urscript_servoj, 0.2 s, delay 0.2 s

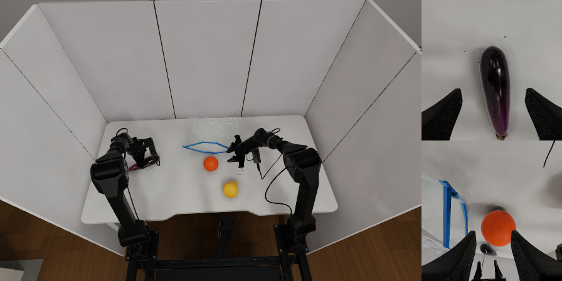R joints 16 111 -69 46 44 70, 367 -84 102, 12 56 -82, -99 -2 -15, 43. L joints 11 109 -68 -19 42 98, 393 337 86, 24 -19 -95, -94 -31 -18, 77. Camera -197 43 1056, 57 -3 -82, -5 -100 1
servoj([0.2796, 1.9414, -1.2106, 0.7999, 0.7609, 1.2175]) # right
rq_move(146) # right
servoj([0.1966, 1.9041, -1.1936, -0.3286, 0.7298, 1.7179]) # left
rq_move(58) # left

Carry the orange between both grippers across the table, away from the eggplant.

rq_move(143) # right
servoj([0.2077, 1.8684, -1.2203, -0.3135, 0.7940, 1.6995]) # left
rq_move(56) # left
